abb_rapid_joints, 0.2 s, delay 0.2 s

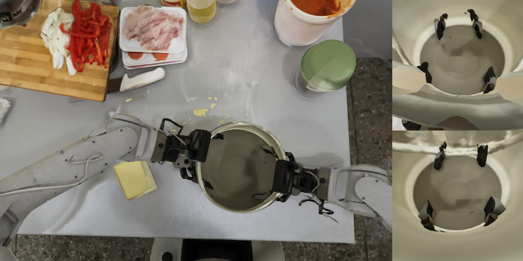R joints -30 -15 0 -117 -37 -28 -3, 297 -89 83, 15 91 -38, 98 -20 -9, 118. L joints 14 -44 11 -94 41 -43 12, 319 4 87, -20 -90 -39, -98 19 8, 117. Camera 299 5 855, 13 7 -99, 1 -100 -7
T_ROB_R: MoveAbsJ [-30.0,-15.2,0.3,-117.0,-37.2,-27.9,-3.5], vmax, fine, tool0;
T_ROB_R: g_MoveTo 117.8;
T_ROB_L: MoveAbsJ [14.2,-44.4,10.6,-93.9,41.4,-43.1,11.7], vmax, fine, tool0;
T_ROB_L: g_MoveTo 117.1;

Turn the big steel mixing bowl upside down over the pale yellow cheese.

T_ROB_R: MoveAbsJ [-25.4,-14.6,3.2,-115.1,-18.8,-41.1,-1.7], vmax, fine, tool0;
T_ROB_R: g_MoveTo 112.4;
T_ROB_L: MoveAbsJ [10.5,-39.8,11.2,-99.7,20.2,-45.5,7.6], vmax, fine, tool0;
T_ROB_L: g_MoveTo 115.8;
